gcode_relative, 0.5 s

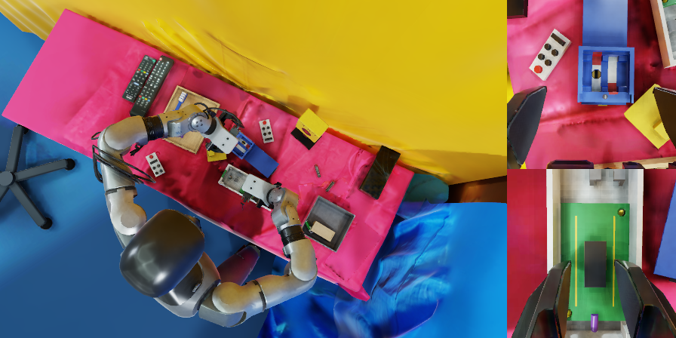R 258 -35 31, -10 44 -89, 98 17 -3, 31. L 329 118 94, 22 -50 -84, -96 3 -27, 81. Camera 184 -74 1131, 11 8 -99, 62 -78 0

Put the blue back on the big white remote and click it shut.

T1 G91 G1 X2.1 Y-9.3 Z36.5 A0.6 B0.0 C0.0 S71.6
T2 G91 G1 X0.0 Y0.0 Z0.0 A0.0 B0.0 C0.0 S81.7
